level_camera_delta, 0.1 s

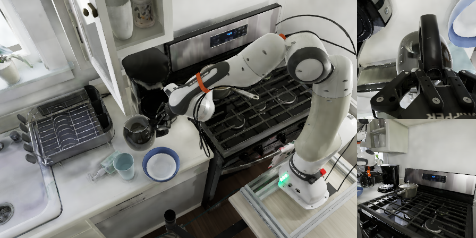R -107 1010 709, -63 78 -7, 13 1 -99, 29. Camera 1180, 0 81 59, 100 0 0

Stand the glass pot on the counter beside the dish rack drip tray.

R495539502499499502471
